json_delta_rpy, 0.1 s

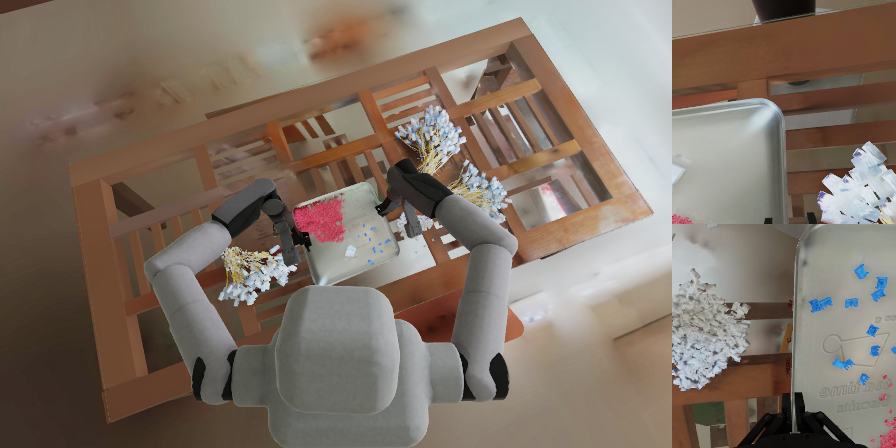R 484 -140 58, -5 16 -99, -36 92 17, 3. L 355 132 65, -31 -27 -91, -31 94 -17, 32. Camera 30 14 1274, 32 1 -95, 0 -100 -1

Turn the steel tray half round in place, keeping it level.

{"right": {"position": {"x": 0.4, "y": -0.8, "z": 0.1}, "rotation": {"roll": -0.2, "pitch": -0.1, "yaw": 0.1}, "grip": 0.00}, "left": {"position": {"x": -0.8, "y": -0.7, "z": -3.4}, "rotation": {"roll": -0.2, "pitch": 0.0, "yaw": 0.1}, "grip": 0.44}}
